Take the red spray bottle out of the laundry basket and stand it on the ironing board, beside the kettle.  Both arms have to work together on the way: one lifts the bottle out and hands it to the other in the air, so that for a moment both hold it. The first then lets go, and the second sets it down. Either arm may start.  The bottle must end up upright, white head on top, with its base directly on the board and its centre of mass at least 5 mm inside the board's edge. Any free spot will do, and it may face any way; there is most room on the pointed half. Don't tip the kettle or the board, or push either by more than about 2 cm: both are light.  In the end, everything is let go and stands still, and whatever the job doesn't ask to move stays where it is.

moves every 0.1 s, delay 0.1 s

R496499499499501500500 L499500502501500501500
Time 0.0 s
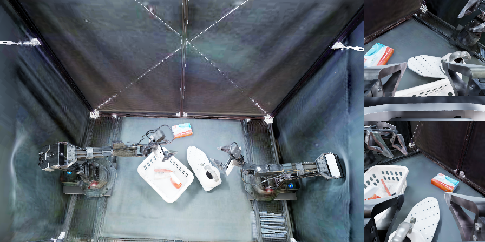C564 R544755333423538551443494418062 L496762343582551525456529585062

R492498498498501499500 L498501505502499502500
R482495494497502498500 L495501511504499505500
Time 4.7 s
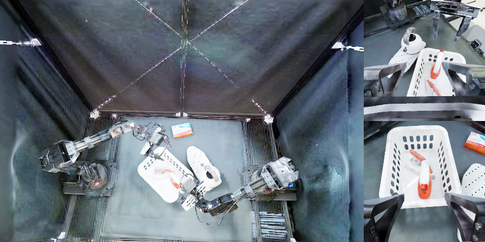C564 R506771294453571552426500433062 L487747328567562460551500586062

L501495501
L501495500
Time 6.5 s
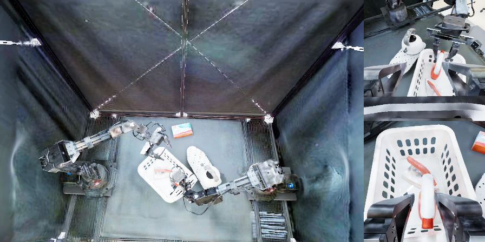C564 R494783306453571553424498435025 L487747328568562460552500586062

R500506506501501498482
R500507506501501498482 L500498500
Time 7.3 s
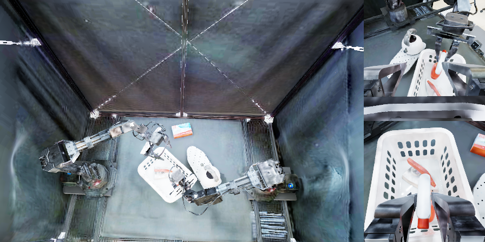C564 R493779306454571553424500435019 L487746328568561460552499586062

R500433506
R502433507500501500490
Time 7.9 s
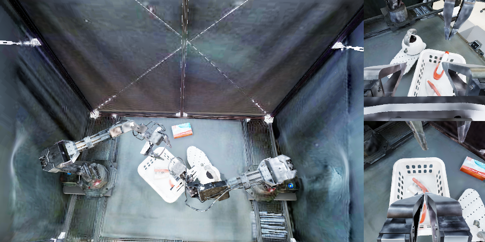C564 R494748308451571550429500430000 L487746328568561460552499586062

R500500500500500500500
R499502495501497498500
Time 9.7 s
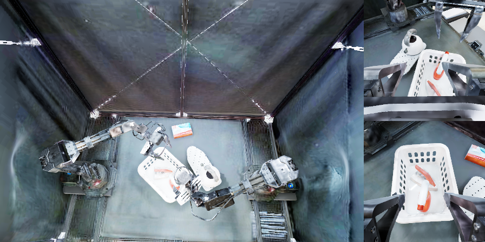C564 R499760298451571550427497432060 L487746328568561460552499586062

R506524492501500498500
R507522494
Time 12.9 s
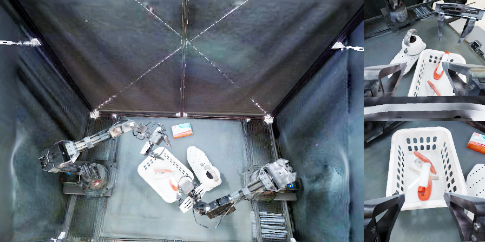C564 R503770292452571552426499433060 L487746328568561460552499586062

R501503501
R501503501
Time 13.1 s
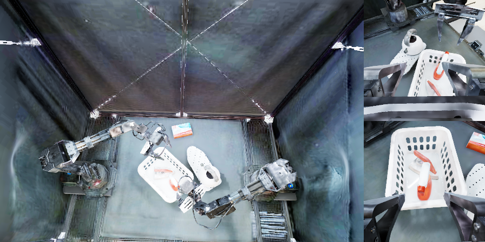C564 R503771292452571552425499433060 L487746328568561460552499586062

R498504503
R496507505500501500500
R489511511500503500500
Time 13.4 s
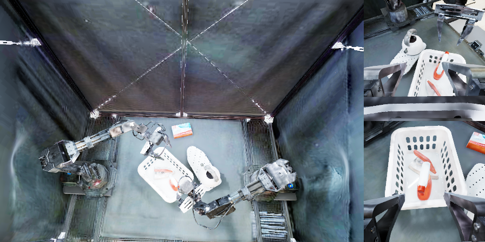C564 R503771292452571552426499433060 L487746328568561460552499586062

R484515517500506500500
R479517522500507500500
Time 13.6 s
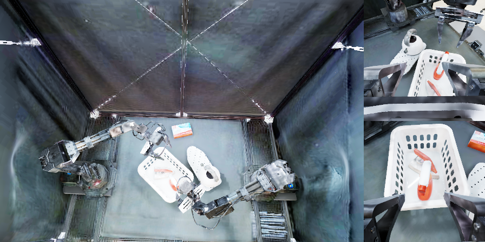C564 R502774293454571553425500434060 L487746328568561460552499586062

R479515523499507501500
R482510519499505501500
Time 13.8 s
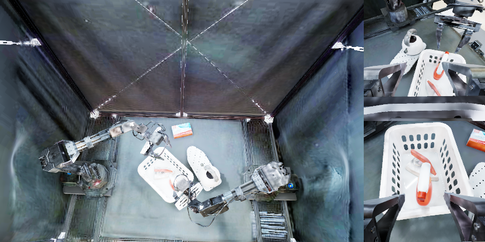C564 R499778297456571555422501437060 L487746328568561460552499586062

R485508516499504501500
R487507513500503501500
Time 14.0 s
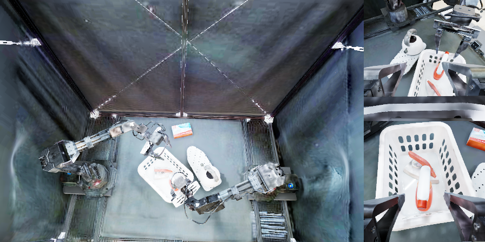C564 R496780299458571556421501439060 L487746328568561460552499586062

R488506512500503501500
R490504511
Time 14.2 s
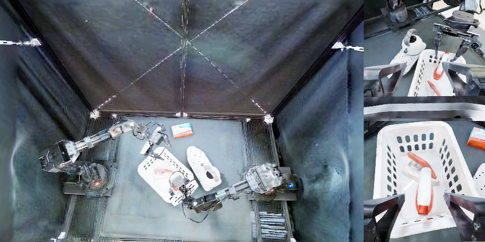C564 R495782301458571556420501440060 L487746328568561460552499586062

R491503510
R492502509
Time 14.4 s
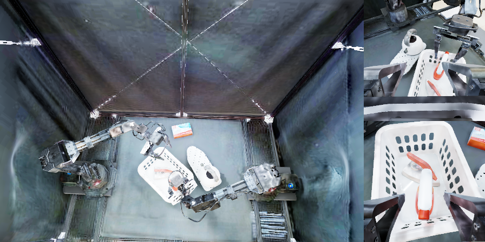C564 R493783302459571557420501440060 L487746328568561460552499586062

R493502509
R493501509
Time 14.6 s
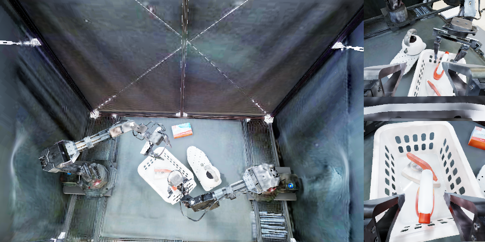C564 R493784303459571557420501440060 L487746328568561460552499586062

R494501509
R494501508
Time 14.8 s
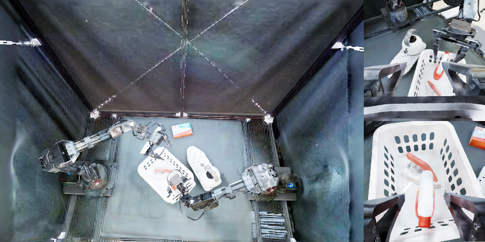C564 R492785304459571557420501440060 L487746328568561460552499586062

R495499507499501502460
R496498506499502502460
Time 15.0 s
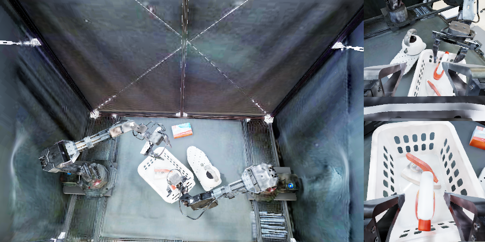C564 R492786304459571557420501440054 L487746328568561460552499586062

R497498505500501501460
R497497505500501501472
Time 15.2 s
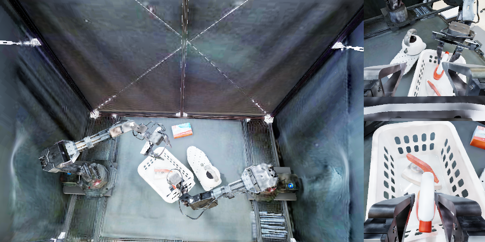C564 R491786304458571557420500441024 L487746328568561460552499586062

R498497505500501501482
R498498505499501501482
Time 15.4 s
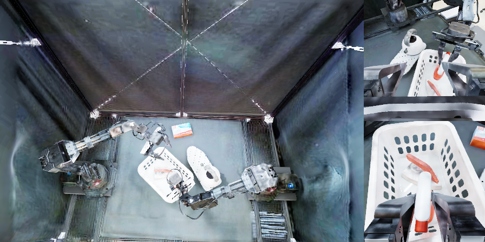C564 R491786304458571557420500441019 L487746328568561460552499586062

R498498505499501501482
R498498505
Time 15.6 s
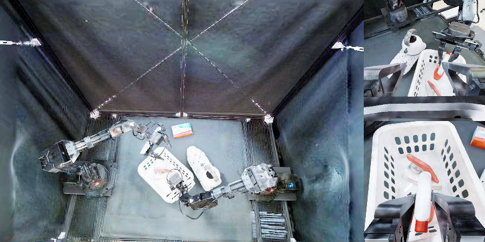C564 R491786304458571557420500440019 L487746328568561460552499586062

R498497505
R499498505
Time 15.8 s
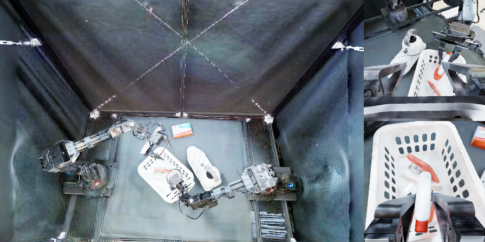C564 R491786304458571556420500440019 L487746328568561460552499586062

R499498505
R499498505
R499498505
R499498505
R499498505
R499498503
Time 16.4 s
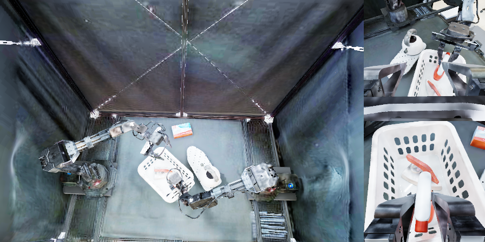C564 R491786305458571557419500441019 L487746328568561460552499586062

R499498502
R499498502
R499498502
R499498502
R499497502
R499498502
R499497501
R500498501
R499497501
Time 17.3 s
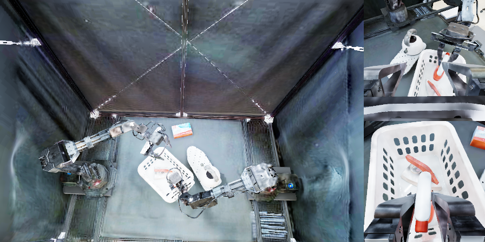C564 R491786305458571557419499441019 L487746328568561460552499586062

R499497501
R500498501
R500498501
R499497501
R499497501
R499498501
R500498500
R499491501
R499485500
R498470501
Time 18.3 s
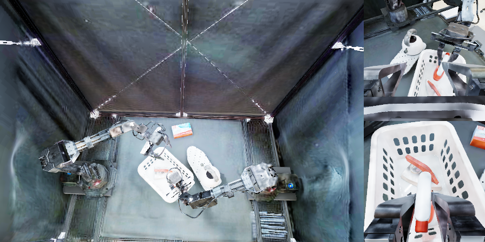C564 R491786305459571556419500441019 L487746328568561460552499586062

R498454500
R498438499
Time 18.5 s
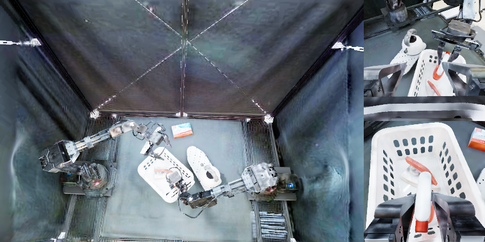C564 R491782306459572557419501441019 L487746328568561460552499586062

R498430499
R499429500
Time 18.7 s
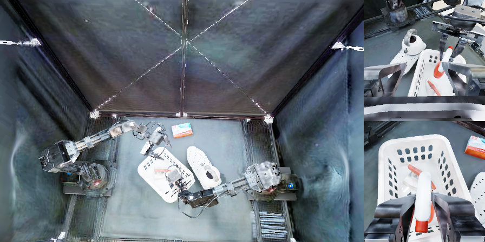C564 R491772306459572557419501441019 L487746328568561460552499586062

R501429500
R504439505500496502490
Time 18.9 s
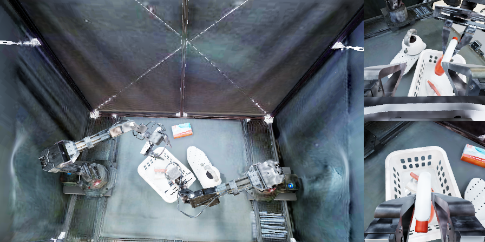C564 R491761306460572557419501441019 L487746328568561460552499586062

R506449510500492502490
R511467519499486501490
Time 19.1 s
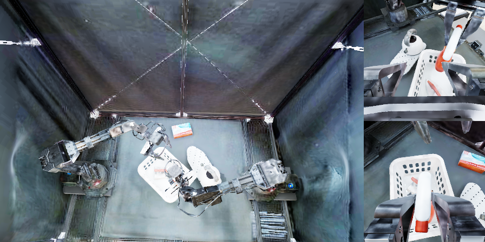C564 R491752306458572556421501439019 L487746328568561460552499586062

R514482526499481501490
R518495529499479502490
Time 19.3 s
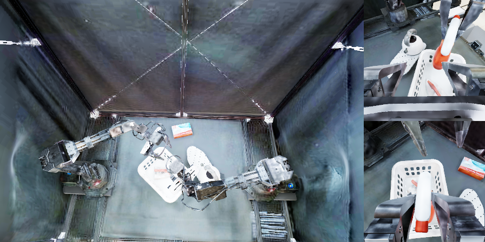C564 R493747310453572551427501432019 L487746328568561460552499586062

R520501527499479502490
R515502519499483502490
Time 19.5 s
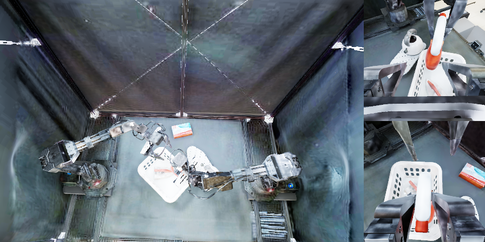C564 R496747316446572544437500423019 L487746328568561460552499586062

R510502511499488502490
R505501503500494501490
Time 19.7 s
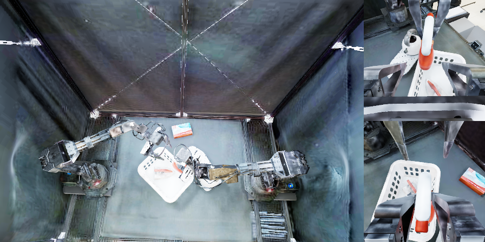C564 R499747319442571539444500417019 L487746328568561460552499586062

R502501498500497500490
R501500497
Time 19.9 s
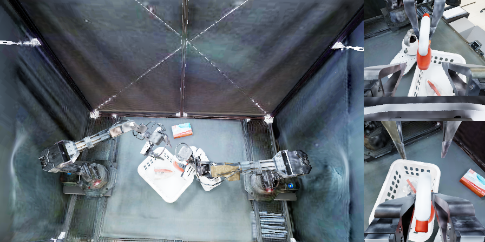C564 R500747320440571537446499416019 L487746328568561460552499586062

R501500497
R501499498
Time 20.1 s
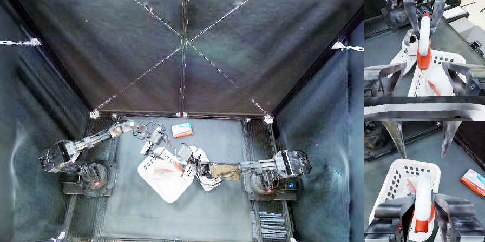C564 R500747320440571537446499416019 L487746328568561460552499586062

R501500498
R500500498
R500500498
R500500498
R501500498
R500500498
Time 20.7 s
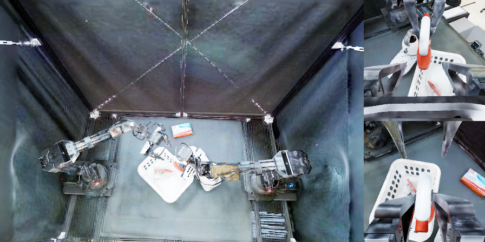C564 R500747320440571537446499416019 L487746328568561460552499586062

R501500498
hold
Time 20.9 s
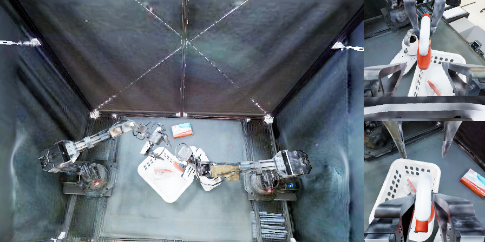C564 R500747320440571537447499415019 L487746328568561460552499586062

hold
hold
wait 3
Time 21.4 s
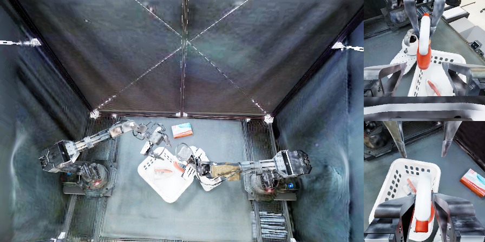C564 R500747320440571537447499415019 L487746328568561460552499586062

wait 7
L503502498
L506505496
L513511492
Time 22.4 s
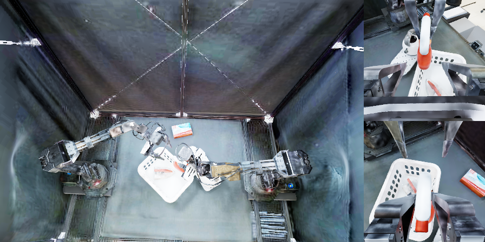C564 R500747320440571537447499415019 L488746328568561460551499586062

L519518487
L524524482
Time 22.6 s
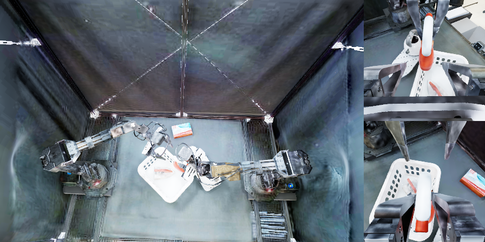C564 R500747320440571537447499415019 L490747328569561461550498586062

L526528480
L525526481
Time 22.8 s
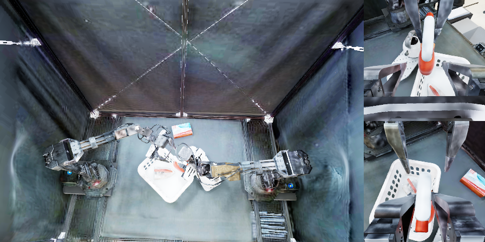C564 R500747320440571537447499415019 L494751326569561461550498586062

L522525482
L518520485
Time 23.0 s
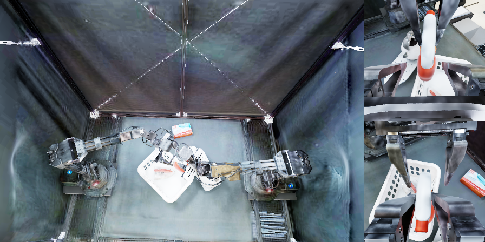C564 R500747320440571537447499415019 L499755323569561461550499586062

L514516487
L510512490
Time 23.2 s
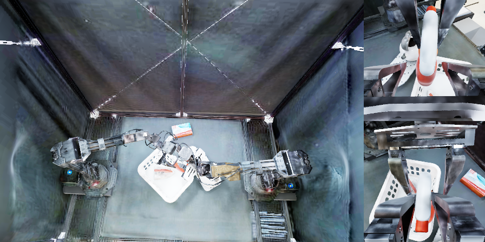C564 R500747320440571537447499415019 L502758321569561461550499586062

L507509491
L504505494500501500460
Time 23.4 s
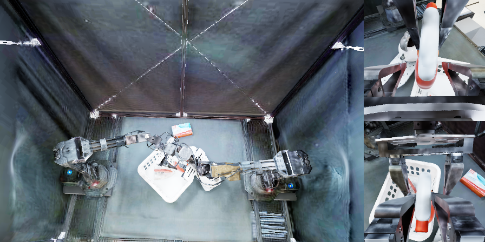C564 R500747320440571537447499415019 L503760320569561460550500586062

L503502495500501500460
L502501495500502500460
